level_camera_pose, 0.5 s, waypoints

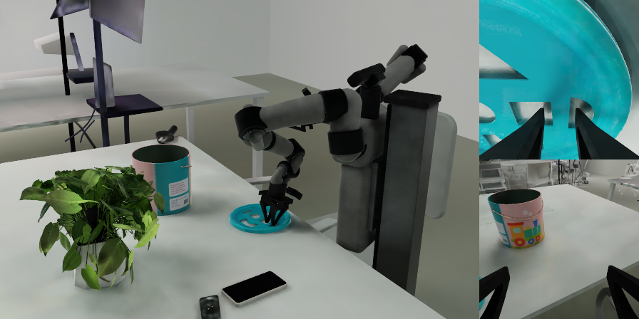R 173 591 2041, -99 15 -4, -4 1 100, 89. L 102 831 1688, -18 98 -10, 65 4 -76, 27. Camera 845, 0 34 94, 100 0 0
R543648760401515496496501600089 L526708672482598490565504424027

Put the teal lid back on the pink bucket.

L526708672482598490565504424000
